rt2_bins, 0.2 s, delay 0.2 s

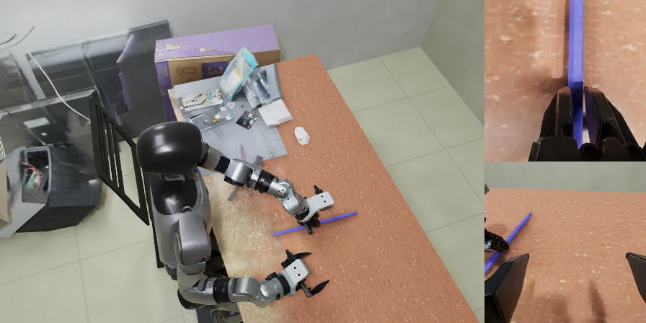R 307 -206 110, 93 26 -28, 26 -97 -4, 81. L 379 -39 15, 52 -10 -85, 4 -99 14, 11. Camera 13 -546 1262, 13 53 -84, 97 -24 0

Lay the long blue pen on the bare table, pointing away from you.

0 128 128 128 128 128 128 0 128 128 128 128 129 127 255
